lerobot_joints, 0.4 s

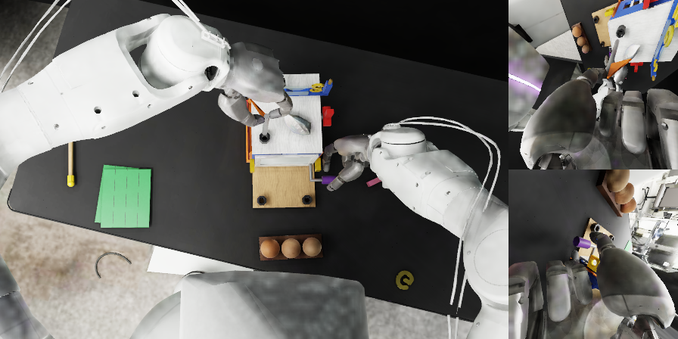R joints 102 -16 -64 65 -45 11 13, 411 -97 48, -59 16 -79, -80 -21 56, 43, tips -50 -70 199, -47 -123 200, -24 -78 96, -5 -82 91, 16 -87 80. L joints 104 -45 -15 90 -95 15 29, 442 72 306, -20 -18 -96, 67 -75 1, 8, tips -40 86 192, -41 101 192, -25 77 99, -5 79 94, 14 83 85. Camera 245 48 1012, 15 4 -99, 24 -97 0
{"right_j1.pos": 102.2, "right_j2.pos": -16.2, "right_j3.pos": -63.7, "right_j4.pos": 64.9, "right_j5.pos": -45.1, "right_j6.pos": 11.4, "right_j7.pos": 12.6, "right_grip.pos": 46, "right_thumb_x.pos": -49.6, "right_thumb_y.pos": -70.0, "right_thumb_z.pos": 199.1, "right_index_x.pos": -47.4, "right_index_y.pos": -123.0, "right_index_z.pos": 200.1, "right_middle_x.pos": -24.3, "right_middle_y.pos": -77.7, "right_middle_z.pos": 96.4, "right_ring_x.pos": -4.6, "right_ring_y.pos": -81.7, "right_ring_z.pos": 91.3, "right_little_x.pos": 16.1, "right_little_y.pos": -87.3, "right_little_z.pos": 80.4, "left_j1.pos": 104.4, "left_j2.pos": -45.0, "left_j3.pos": -15.1, "left_j4.pos": 89.7, "left_j5.pos": -94.9, "left_j6.pos": 14.5, "left_j7.pos": 29.0, "left_grip.pos": 9, "left_thumb_x.pos": -40.1, "left_thumb_y.pos": 86.0, "left_thumb_z.pos": 191.8, "left_index_x.pos": -40.9, "left_index_y.pos": 101.4, "left_index_z.pos": 191.8, "left_middle_x.pos": -25.4, "left_middle_y.pos": 76.8, "left_middle_z.pos": 99.3, "left_ring_x.pos": -5.3, "left_ring_y.pos": 79.3, "left_ring_z.pos": 94.0, "left_little_x.pos": 13.6, "left_little_y.pos": 82.9, "left_little_z.pos": 84.6}

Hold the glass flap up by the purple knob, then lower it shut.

{"right_j1.pos": 101.6, "right_j2.pos": -16.1, "right_j3.pos": -63.8, "right_j4.pos": 64.8, "right_j5.pos": -45.2, "right_j6.pos": 10.7, "right_j7.pos": 12.3, "right_grip.pos": 45, "right_thumb_x.pos": -49.6, "right_thumb_y.pos": -70.0, "right_thumb_z.pos": 199.1, "right_index_x.pos": -47.5, "right_index_y.pos": -123.1, "right_index_z.pos": 200.1, "right_middle_x.pos": -24.3, "right_middle_y.pos": -77.7, "right_middle_z.pos": 96.4, "right_ring_x.pos": -4.6, "right_ring_y.pos": -81.7, "right_ring_z.pos": 91.3, "right_little_x.pos": 16.1, "right_little_y.pos": -87.3, "right_little_z.pos": 80.4, "left_j1.pos": 104.4, "left_j2.pos": -45.0, "left_j3.pos": -15.1, "left_j4.pos": 89.7, "left_j5.pos": -94.9, "left_j6.pos": 14.5, "left_j7.pos": 29.0, "left_grip.pos": 0, "left_thumb_x.pos": -40.1, "left_thumb_y.pos": 85.9, "left_thumb_z.pos": 191.9, "left_index_x.pos": -40.9, "left_index_y.pos": 101.4, "left_index_z.pos": 191.8, "left_middle_x.pos": -25.4, "left_middle_y.pos": 76.8, "left_middle_z.pos": 99.3, "left_ring_x.pos": -5.3, "left_ring_y.pos": 79.3, "left_ring_z.pos": 94.0, "left_little_x.pos": 13.6, "left_little_y.pos": 82.9, "left_little_z.pos": 84.6}
